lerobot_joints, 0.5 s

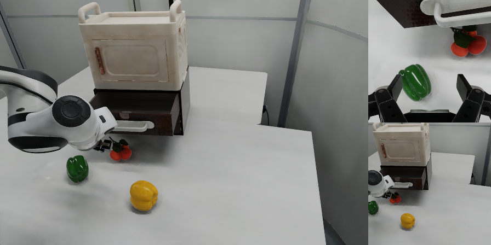R joints -9 -2 2 -131 58 140 -69, 594 11 137, 43 49 -76, 39 -86 -33, 79. Camera 144 -566 662, 74 38 -56, 43 -90 -5
{"j1.pos": -9.0, "j2.pos": -2.0, "j3.pos": 1.6, "j4.pos": -131.1, "j5.pos": 57.6, "j6.pos": 140.4, "j7.pos": -68.6, "grip.pos": 88}

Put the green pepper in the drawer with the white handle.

{"j1.pos": -6.6, "j2.pos": -6.4, "j3.pos": 4.1, "j4.pos": -136.1, "j5.pos": 42.9, "j6.pos": 141.1, "j7.pos": -86.1, "grip.pos": 100}
